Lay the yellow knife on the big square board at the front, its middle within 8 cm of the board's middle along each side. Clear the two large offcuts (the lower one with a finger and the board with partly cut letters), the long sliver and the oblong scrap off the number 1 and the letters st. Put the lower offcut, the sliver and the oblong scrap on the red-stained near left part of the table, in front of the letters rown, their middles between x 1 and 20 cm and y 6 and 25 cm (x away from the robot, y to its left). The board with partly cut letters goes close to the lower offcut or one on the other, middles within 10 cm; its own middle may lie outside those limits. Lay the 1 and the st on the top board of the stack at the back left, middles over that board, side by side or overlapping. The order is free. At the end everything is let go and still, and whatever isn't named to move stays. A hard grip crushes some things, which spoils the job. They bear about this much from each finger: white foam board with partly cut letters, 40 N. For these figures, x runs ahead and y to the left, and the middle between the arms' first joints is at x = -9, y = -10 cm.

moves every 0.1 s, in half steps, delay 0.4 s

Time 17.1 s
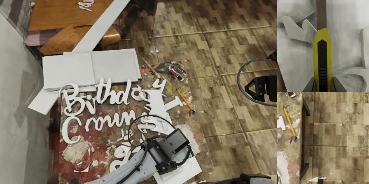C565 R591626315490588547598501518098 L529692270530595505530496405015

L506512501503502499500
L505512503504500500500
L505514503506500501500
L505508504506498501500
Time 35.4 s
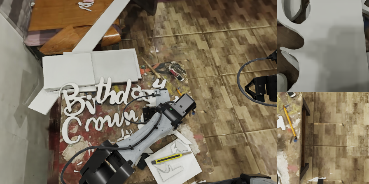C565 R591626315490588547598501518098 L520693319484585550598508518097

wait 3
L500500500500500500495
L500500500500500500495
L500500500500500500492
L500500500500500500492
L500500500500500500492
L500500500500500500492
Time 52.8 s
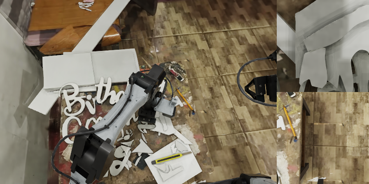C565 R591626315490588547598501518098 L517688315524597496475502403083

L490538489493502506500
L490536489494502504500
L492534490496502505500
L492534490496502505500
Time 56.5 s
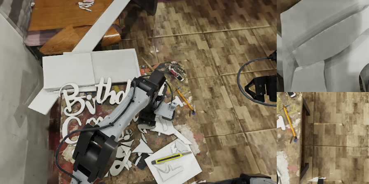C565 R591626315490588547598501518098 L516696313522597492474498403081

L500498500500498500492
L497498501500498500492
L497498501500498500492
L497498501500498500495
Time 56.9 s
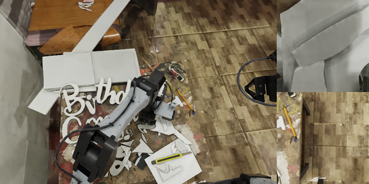C565 R591626315490588547598501518098 L516696313522597492474498404069

L500498500500498500495
L502480505505498498506
L506460511510498493500
L504418511512498492500
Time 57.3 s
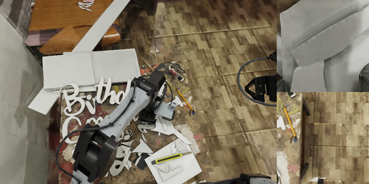C565 R591626315490588547598501518098 L516696313522597492474498404066

L500374509515498491500
L480372495516494490500
L464384488519488487500
L442410464513484491500
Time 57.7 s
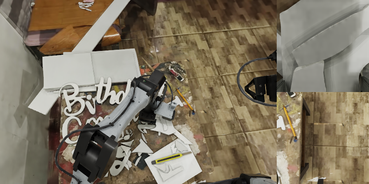C565 R591626315490588547598501518098 L516696313522597492474498404066

L450442475507484494500
L444464474504482495500
L438474467504480495500
L424472454502478496500
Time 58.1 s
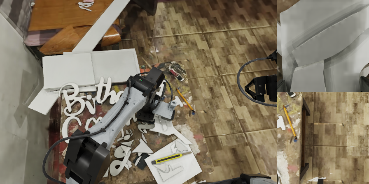C565 R591626315490588547598501518098 L512684309525597496475503403066

L444460472505480494500
L446462473507480494500
L443470467507480494500
L428474456504478495500
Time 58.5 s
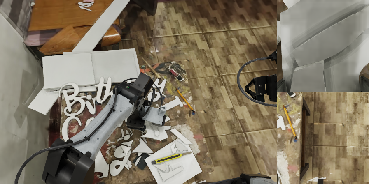C565 R591626315490588547598501518098 L502685302524597496482501402066

L445470471505482494500
L447472471505482494500
L443478467505480494500
L430480455504478495500
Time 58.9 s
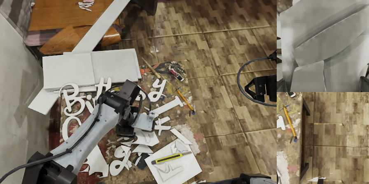C565 R591626315490588547598501518098 L492684296525597498490501401066

L450476470505482494500
L452476469505484494500
L444482463505482494500
L433484454505480494500
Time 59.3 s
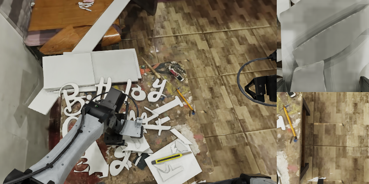C565 R591626315490588547598501518098 L482684289525597500498500400066

L452482469505486494500
L454484470505486494500
L447488462505486494500
L437490451505484494500
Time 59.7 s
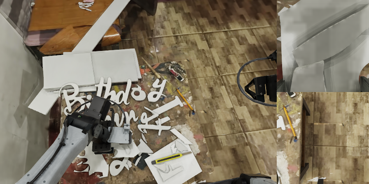C565 R591626315490588547598501518098 L472684282524597501507500400066

L457484465505490494500
L457488465505492494500
L449492457503490493500
L436494447503488495500
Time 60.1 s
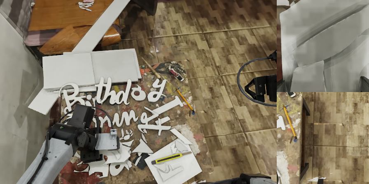C565 R591626315490588547598501518098 L462684277524597505516501401066

L458490463505492494500
L458492463505494494500
L452496456503492495500
L440498448504490495500
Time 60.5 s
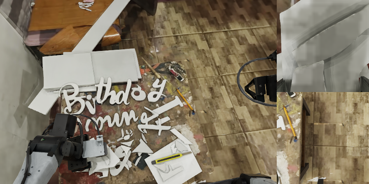C565 R591626315490588547598501518098 L452684270524597506524500403066

L459494464506496496500
L464508468506498496500
L466522469506496496500
L465528466506496496500
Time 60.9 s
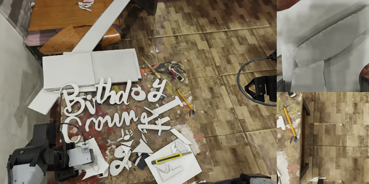C565 R591626315490588547598501518098 L442685263525597506533498405066

L475520478508498497500
L488518492509502500500
L498520499507502499500
L503522499
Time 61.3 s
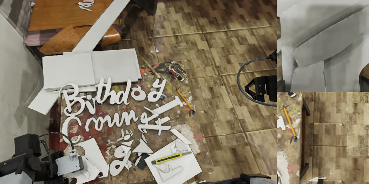C565 R591626315490588547598501518098 L435689257525597506538496407066

L503520497503500499500
L503514497
L503512497
L503514499501500503500
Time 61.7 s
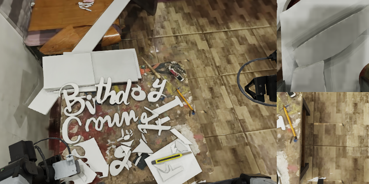C565 R591626315490588547598501518098 L433693256525597508536498407066

L503516497
L502516496498498504500
L502510496
L502506496
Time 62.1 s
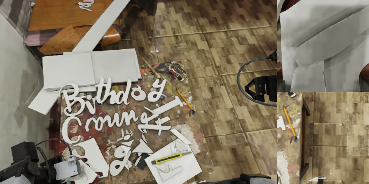C565 R591626315490588547598501518098 L433695256524597508536499407066

L501504494
L501504494
L500504496
L500504496
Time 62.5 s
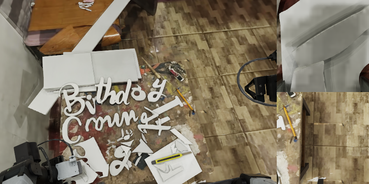C565 R591626315490588547598501518098 L433697256524597508535499407066

L500504496
L501502494
L500502496
L500502496
L500502496
L500502496
L500502496
L500500496
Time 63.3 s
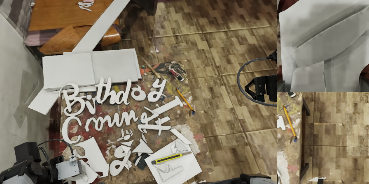C565 R591626315490588547598501518098 L433697256524597508536499407066

L500500496
hold
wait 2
L499500497499500502516
L498500499499500502516
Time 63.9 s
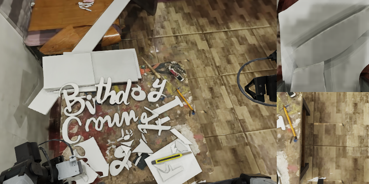C565 R591626315490588547598501518098 L433697256524597508537499407066

L499498502502500501509
L501496503
L503496503
L501496507
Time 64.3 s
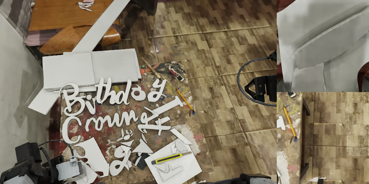C565 R591626315490588547598501518098 L433698255522597507537498407081

L497486516509498500500
L493476525514498502500
L495434524514498504500
L497396521512500503500
L517394541515502500495
L539416555515506496495
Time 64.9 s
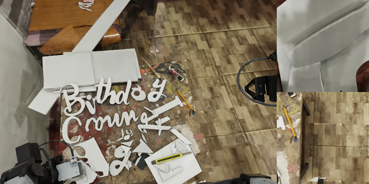C565 R591626315490588547598501518098 L433698255521597508537499407081

L553440548509504491492
L566458548507502485492
L574472554506502483492
L582480555503504479492
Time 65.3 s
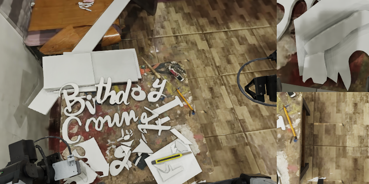C565 R591626315490588547598501518098 L436685258520598510533503406077

L560480547504498482492
L562478548504498482492
L571478552505502480492
L585478559506506478492
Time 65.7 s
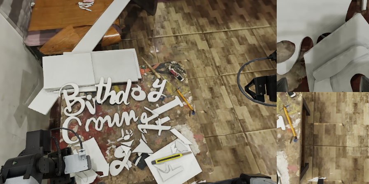C565 R591626315490588547598501518098 L446682263524597508526501403064

L563478544504502482492
L566478543502500481492
L574478549503502479492
L588480558504506478492
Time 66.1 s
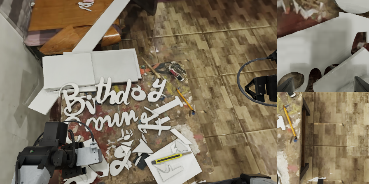C565 R591626315490588547598501518098 L456683269529595507522500403052

L566478543502504481492
L569478542500504480494
L577478548502506481500
L591478555501508478500
